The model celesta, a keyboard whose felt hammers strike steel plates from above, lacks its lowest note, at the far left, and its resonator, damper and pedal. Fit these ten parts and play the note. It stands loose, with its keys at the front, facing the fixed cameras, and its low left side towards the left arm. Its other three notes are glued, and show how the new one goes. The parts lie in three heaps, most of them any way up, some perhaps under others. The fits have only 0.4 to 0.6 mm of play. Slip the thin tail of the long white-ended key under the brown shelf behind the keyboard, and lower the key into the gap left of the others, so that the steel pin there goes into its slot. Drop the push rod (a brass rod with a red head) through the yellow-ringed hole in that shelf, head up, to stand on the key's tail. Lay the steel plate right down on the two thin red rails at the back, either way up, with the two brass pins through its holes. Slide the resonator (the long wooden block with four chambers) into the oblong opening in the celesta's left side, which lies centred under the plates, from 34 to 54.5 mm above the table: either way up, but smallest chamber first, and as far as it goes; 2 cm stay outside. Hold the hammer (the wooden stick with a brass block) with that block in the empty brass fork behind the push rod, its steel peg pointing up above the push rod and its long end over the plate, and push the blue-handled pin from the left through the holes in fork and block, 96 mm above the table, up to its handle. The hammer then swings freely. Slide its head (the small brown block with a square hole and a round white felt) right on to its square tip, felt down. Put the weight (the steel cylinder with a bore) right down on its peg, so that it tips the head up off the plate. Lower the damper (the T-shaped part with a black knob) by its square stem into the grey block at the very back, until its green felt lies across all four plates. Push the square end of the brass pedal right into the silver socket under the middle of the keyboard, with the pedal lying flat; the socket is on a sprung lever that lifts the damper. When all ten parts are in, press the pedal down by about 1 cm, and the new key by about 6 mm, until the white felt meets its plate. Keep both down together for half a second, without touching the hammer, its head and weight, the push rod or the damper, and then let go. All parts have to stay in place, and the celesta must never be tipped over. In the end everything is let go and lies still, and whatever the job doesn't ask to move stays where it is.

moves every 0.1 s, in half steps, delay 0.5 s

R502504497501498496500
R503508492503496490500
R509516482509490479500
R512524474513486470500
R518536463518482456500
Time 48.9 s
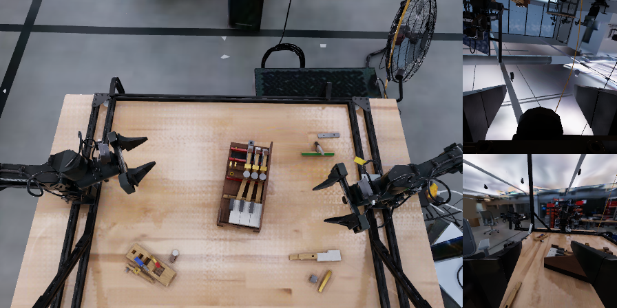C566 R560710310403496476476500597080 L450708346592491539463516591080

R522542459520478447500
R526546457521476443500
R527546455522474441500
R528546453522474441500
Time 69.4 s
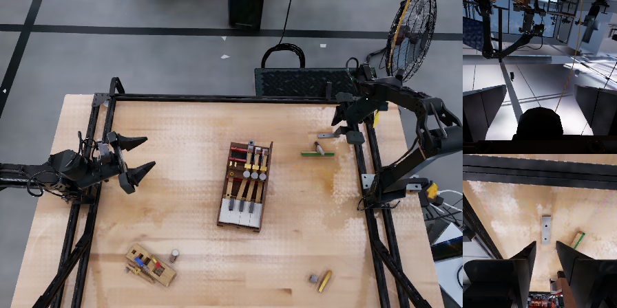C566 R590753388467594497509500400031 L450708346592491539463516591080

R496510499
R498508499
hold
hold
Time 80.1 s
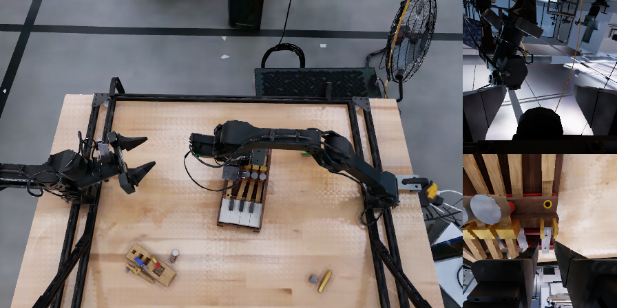C566 R507737357504594533401499515024 L450708346592491539463516591080

R460522391474526528500
R456532383475526526500
R454534382475526526500
R455536380475526526500
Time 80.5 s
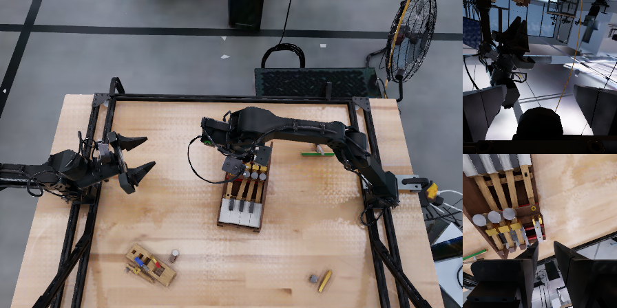C566 R504720352481595524409474533024 L450708346592491539463516591080

R454534382474526528500
R454536382474528528500
R456536383475528526500
R454536385476526525500
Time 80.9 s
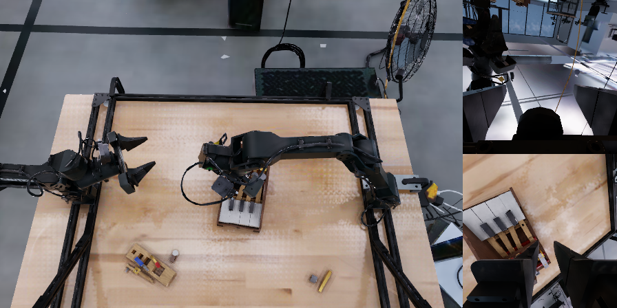C566 R495726328467593513423465554024 L450708346592491539463516591080

R461530400477522523500
R465528411481520521500
R472520431485516516500
R478518443488514513500
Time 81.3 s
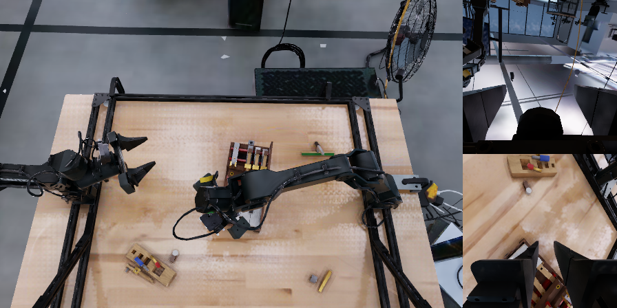C566 R486734305451587506443463573024 L450708346592491539463516591080

R485510463491510508500
R490506480496506505500
R497504490
hold
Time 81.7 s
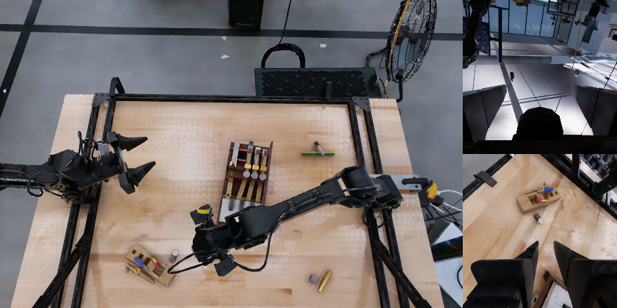C566 R480740286439580503459466585024 L450708346592491539463516591080

hold
hold
hold
R498504499496502502500 L500502493502502504460
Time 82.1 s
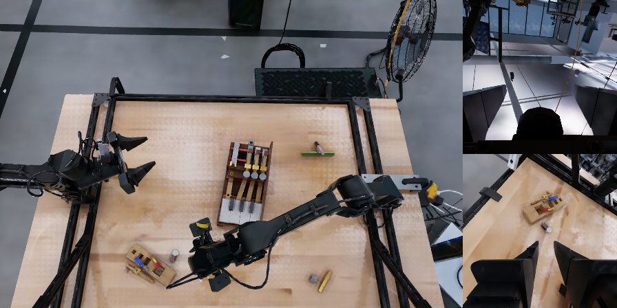C566 R478741281436577503465468588024 L450708346592491539463516591080

R497504498494504505500 L501506488503506510460
R494512498489512512500 L502512471506512522460
R491512496481516518500 L503518457510518530479
R489522494473522525500 L504526438516526545491
R487526490468526529500 L505532428519530555500
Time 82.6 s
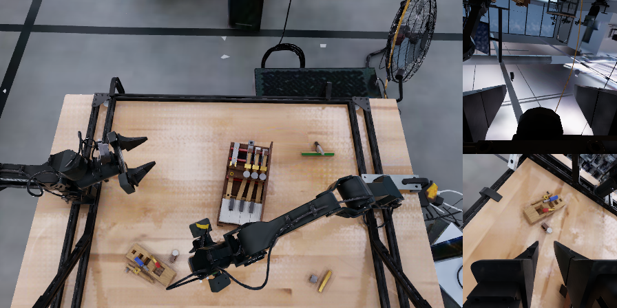C566 R478742281436577503465468588024 L450708346592491539463516592074

R486526492468528529500 L503534417520536560500
R487522490471526525500 L504534415520536563500
R491520496477522520500 L503534414520536563500
R494516495479518517500 L503534414520536563500
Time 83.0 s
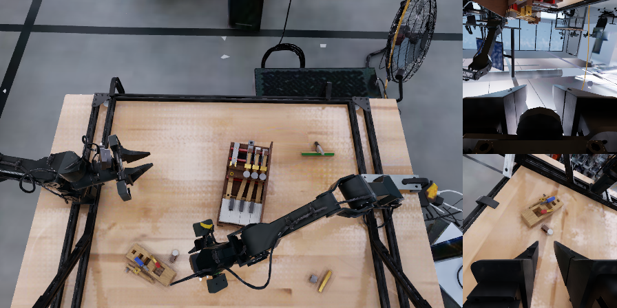C566 R476745280428569501478475594024 L451712337596509527473503596028

R496510495485512513500 L501536416520536563500
R497506498491506508500 L501534416518536562500
R498502499496502505500 L500536414518536562500
L500534417520536563500
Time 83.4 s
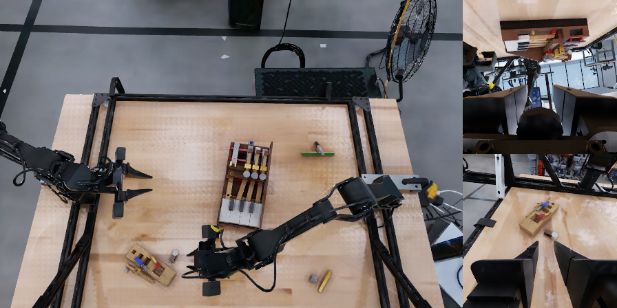C566 R474750279417556503499492600024 L451719320588548507501483598028

L500534417520536563500
L500532417520538563500
L500532417520536560500
L499532419520536560500
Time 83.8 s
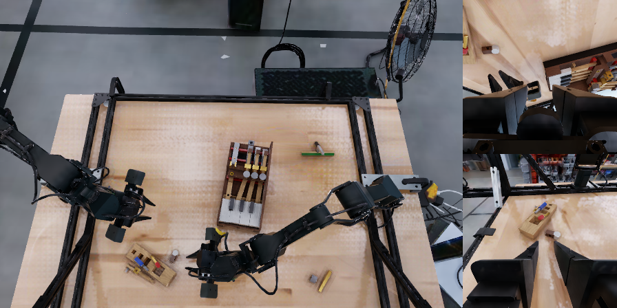C566 R473751278414551504505499600024 L451727304558581497535478591028

L499540439515526547500
L497548460510518533500
L499554482503508515500
L499554494
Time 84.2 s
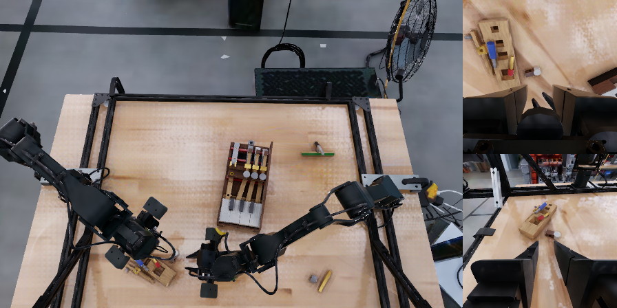C566 R473751278414550504505499600024 L451733287517598500564488576028

L499540502
L500526500
L500510500
L499506502
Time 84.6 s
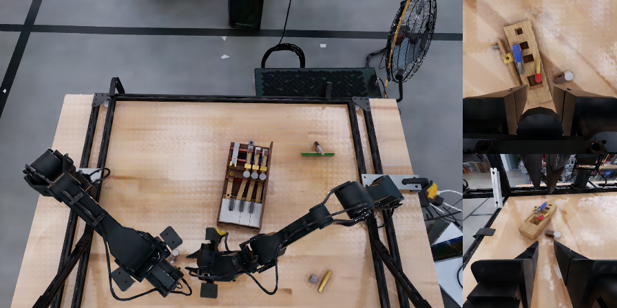C566 R473751278414550504505499600024 L450742279493599507575500566028

hold
hold
hold
hold
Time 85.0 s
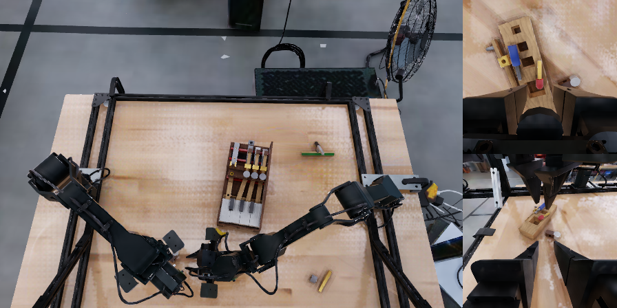C566 R473751278414550504505499600024 L450748279493600507575500566028

L501504498
L500510497
L501518496501502498500
L500526493
L502526494
L501524498
L499516502
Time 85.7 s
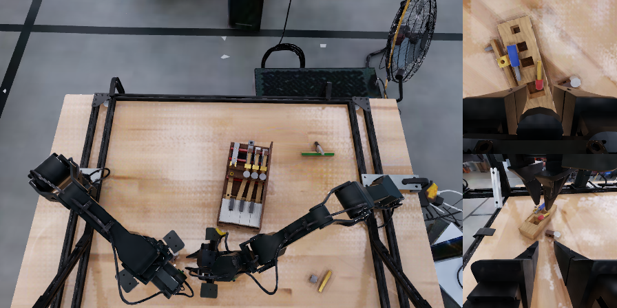C566 R473751278414550504505499600024 L451749279493600507575500566028

L500514503
L502510501
L500506500
hold
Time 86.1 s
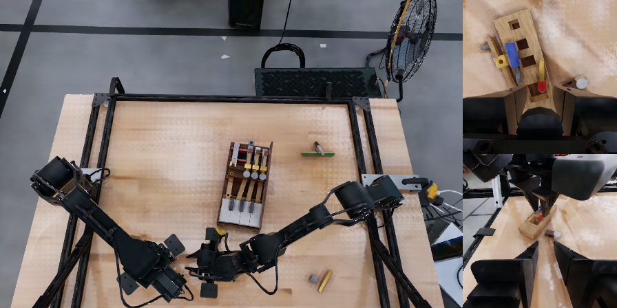C566 R473751278414550504505499600024 L451753277494600507576500565028

hold
hold
hold
hold
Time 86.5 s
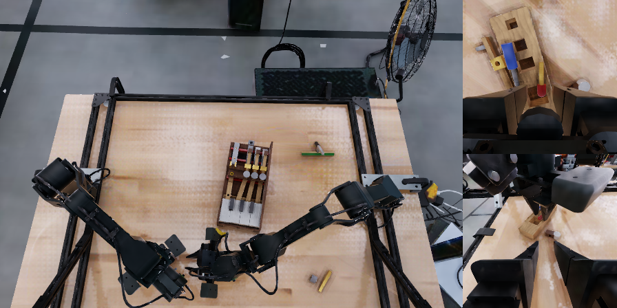C566 R473751278414550504505499600024 L451755278494600507576500565028

hold
L500498500498500499473
L503498500498500499473
L502500501500500500485
L500500500500500500491
L498500499500500500491
L498500499500500500491
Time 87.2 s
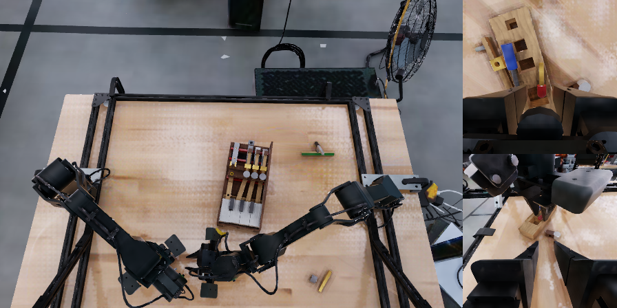C566 R473751278414550504505499600024 L450755278494600507576500565022

hold
hold
hold
hold
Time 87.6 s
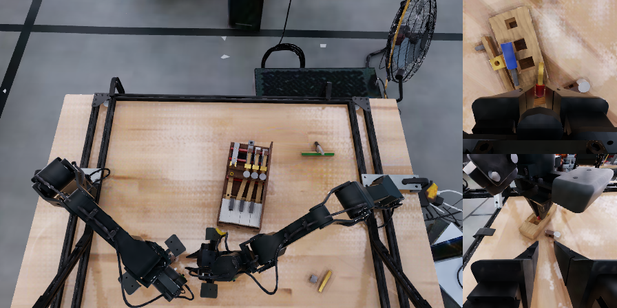C566 R473751278414550504505499600024 L451755278494600507576500565010

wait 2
R503492502498500499500 L500494500
R507482508497500498500 L499490502
R514464521490502493500 L500474503
R521446531487502490500 L500464503498498499491
R533426540482502487500 L522462524496486482491
R538414549479502484500 L540464550495474466491
R547424561476502482500 L560470573495462451491
R553436568475502481500 L567474584495456444491
R565462580476502482500 L572478590495454441491
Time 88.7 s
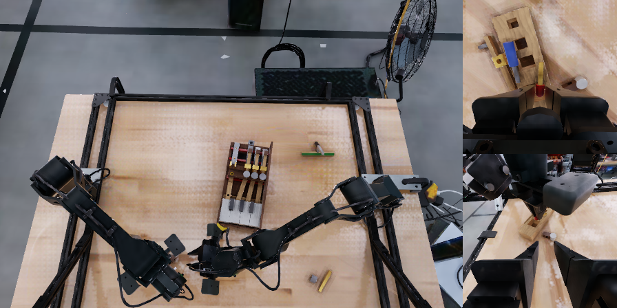C566 R475744282416554503506505600024 L451751278495600506576500566010

R570478586476502482500 L571476589493454440491
R573494596476502482500 L571476589493454440491
R573498596476502482500 L571476589492454441491
R577502597476502482500 L568474589492454441491
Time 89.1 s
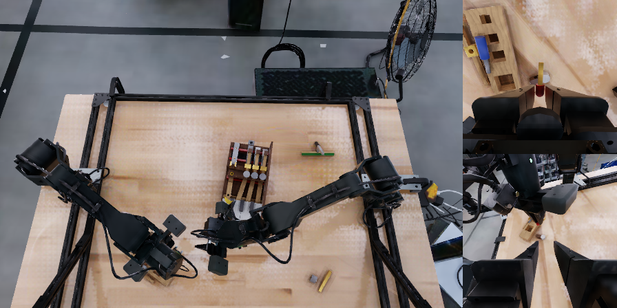C566 R484728293423563495510519598024 L461745290524597505555482581010

R577502597476502482500 L566474588494456442491
R576500595476502482500 L561476582494458445491
R574500594476502482500 L559478578494460448491
R566500585479502484500 L556480575493462450491
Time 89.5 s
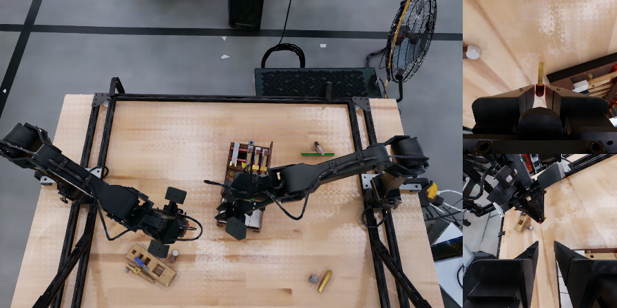C566 R498725312431571485515534593024 L476740308559580515517471594010

R558500572481502488500 L553480576494462452491
R539508547484500491500 L551480574494462452491
R526518532487500490500 L554480574494462452491
R512520514492500494500 L542490557496470462491
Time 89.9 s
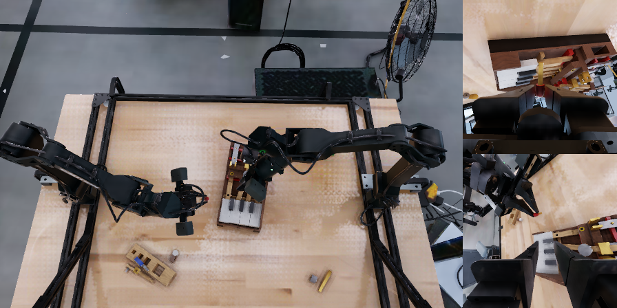C566 R513724331439575474523547585024 L489735324578553532477476594010

R503518502495500496500 L528502542498480473491
R498512499 L513514520498490489491
R500504500 L505516506
L500516500
